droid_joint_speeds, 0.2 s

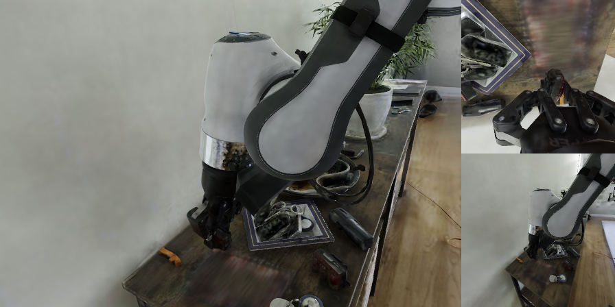R joints -1 39 8 -110 -14 161 23, 665 103 64, 20 4 -98, 9 99 6, 34. Camera 379 434 431, 53 -73 -42, -83 -56 -7

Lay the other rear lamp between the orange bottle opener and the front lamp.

[-0.01, 0.00, 0.01, 0.00, 0.00, 0.00, -0.01, 1.00]
